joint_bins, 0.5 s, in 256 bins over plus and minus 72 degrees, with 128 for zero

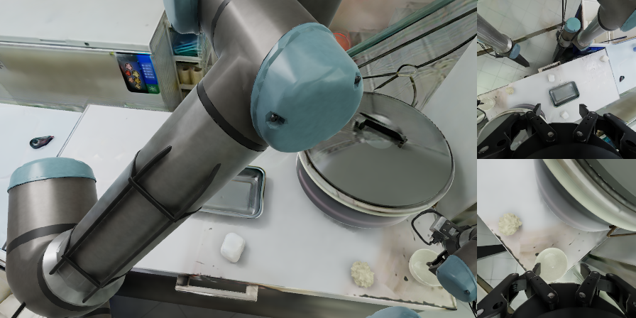R joints 50 -86 120 -135 -85 78, 488 -506 135, 21 -6 -98, 87 -45 21, 87. L joints 38 -72 28 -40 -82 -40, 430 30 572, 4 17 -99, 21 96 17, 87. Camera 78 -34 989, 54 16 -83, 29 -96 0

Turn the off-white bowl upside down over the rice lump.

126 124 139 119 126 127 254 128 128 128 128 128 128 255
